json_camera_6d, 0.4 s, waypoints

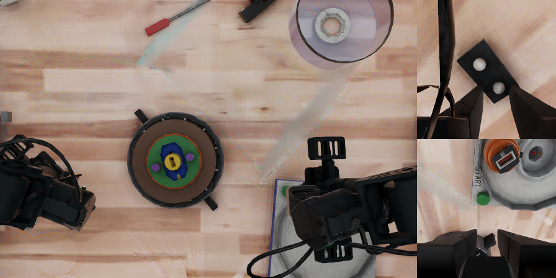R 156 94 726, -32 10 94, 4 100 -9, 21. L -273 71 834, 0 0 100, -70 -71 0, 21. Camera 856, 0 0 -100
{"right": {"position": [0.156, 0.094, 0.726], "rotation": [0.946, -0.011, 0.324, 0.042, 0.995, -0.089], "gripper": 0.021}, "left": {"position": [-0.273, 0.071, 0.834], "rotation": [-0.710, 0.705, -0.002, -0.705, -0.710, -0.003], "gripper": 0.021}}

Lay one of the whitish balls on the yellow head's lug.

{"right": {"position": [0.156, 0.094, 0.726], "rotation": [0.946, -0.012, 0.324, 0.043, 0.995, -0.088], "gripper": 0.020}, "left": {"position": [-0.273, 0.071, 0.833], "rotation": [-0.709, 0.705, 0.003, -0.705, -0.709, 0.003], "gripper": 0.005}}
